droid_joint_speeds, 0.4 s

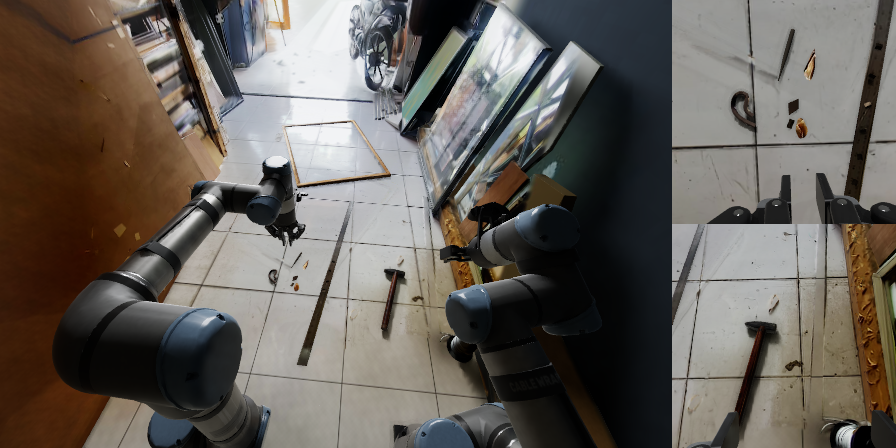R joints -72 -54 -112 -78 82 17, 377 -359 424, 46 0 -89, -1 -100 -1, 88. L joints -92 -95 -94 -81 90 -2, 517 153 270, -1 0 -100, -1 -100 0, 21. Camera -80 -44 986, 70 4 -71, 9 -100 3

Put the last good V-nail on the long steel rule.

[0.00, 0.00, 0.00, 0.00, 0.00, 0.00, 0.00, 0.00, 0.00, 0.00, 0.00, 0.00, 0.00, 0.77]
